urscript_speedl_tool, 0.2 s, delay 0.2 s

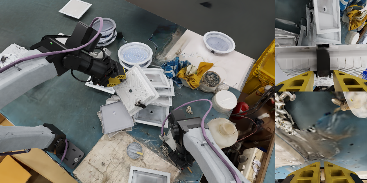R 177 673 38, 18 94 -30, 81 3 59, 4. L -63 500 305, 66 74 8, 70 -65 29, 24. Camera 689, 0 89 45, 100 0 0

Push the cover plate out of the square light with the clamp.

speedl(in_tool([-0.001, -0.001, 0.002, 0.01, -0.02, 0.00]), a=5) # right
rq_move(255) # right
speedl(in_tool([-0.021, 0.077, -0.046, -0.61, 0.16, 0.12]), a=5) # left
rq_move(255) # left
